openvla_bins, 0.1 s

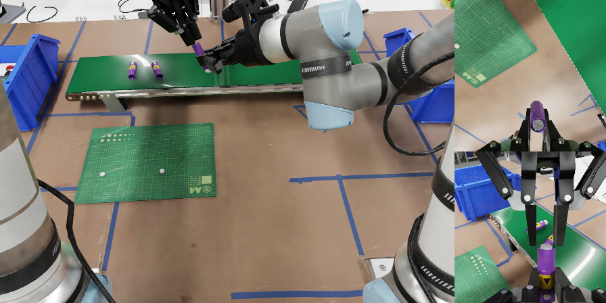R -48 -200 731, -73 -3 68, 53 -65 54, 18. L -72 -235 710, 43 76 49, 53 -65 55, 19. Camera 631, -1 -65 -76

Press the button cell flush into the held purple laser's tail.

128 128 128 128 128 128 0 128 129 128 128 128 128 0
